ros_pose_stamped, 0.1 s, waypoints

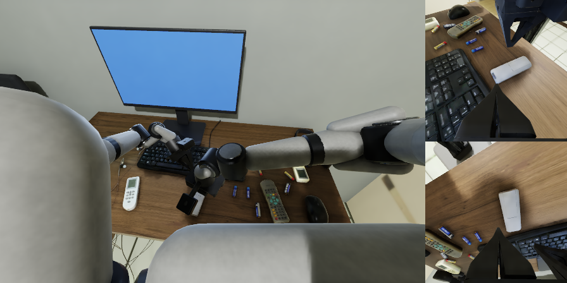R 336 85 74, 2 0 -100, 51 86 1, 0. L 432 139 67, -55 -56 -62, -73 69 3, 0. Base. Camera 63 61 596, 70 1 -72, 0 -100 -1
right_pose: {position: {x: 0.3356, y: 0.0855, z: 0.0745}, orientation: {x: 0.262, y: 0.965, z: 0.001, w: 0.009}}
right_gripper: {position: 0.0000}
left_pose: {position: {x: 0.4323, y: 0.1393, z: 0.0670}, orientation: {x: 0.361, y: -0.824, z: 0.161, w: 0.407}}
left_gripper: {position: 0.0000}
base: {forward: 0.0000, left: 0.0000, turn_left: 0.000}

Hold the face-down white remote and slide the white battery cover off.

right_pose: {position: {x: 0.3276, y: 0.1035, z: 0.0685}, orientation: {x: 0.232, y: 0.972, z: -0.001, w: 0.016}}
left_pose: {position: {x: 0.4373, y: 0.1243, z: 0.0720}, orientation: {x: 0.349, y: -0.830, z: 0.158, w: 0.406}}
base: {forward: -0.0005, left: 0.0000, turn_left: 0.000}
